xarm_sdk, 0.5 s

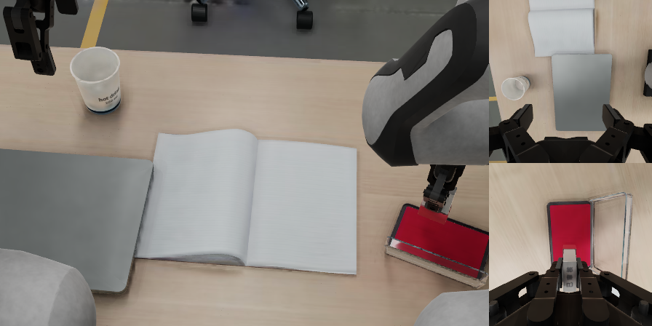R 328 -210 100, -2 -1 -100, -94 35 1, 14. L 338 243 319, 2 0 -100, -100 2 -2, 85. Camera -228 -21 892, 59 6 -81, 10 -99 0
right.set_servo_cartesian([328.4, -209.9, 99.8, 179.2, -1.0, -110.6])
right.set_gripper_position(143)
left.set_servo_cartesian([337.6, 242.6, 319.3, -179.1, -0.2, -91.4])
left.set_gripper_position(850)

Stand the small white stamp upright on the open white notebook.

right.set_servo_cartesian([353.7, -69.1, 114.8, 179.6, 0.0, -109.9])
right.set_gripper_position(4)
